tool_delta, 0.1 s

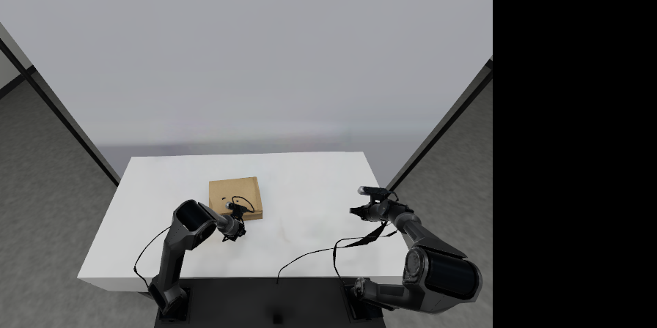R 437 794 404, 8 90 42, -98 1 17, 7. L -102 929 432, -17 86 48, -87 -36 34, 8. Camera 966, -2 76 64, 100 3 0

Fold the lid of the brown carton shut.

R500500500500500500499 L512497476499500499499
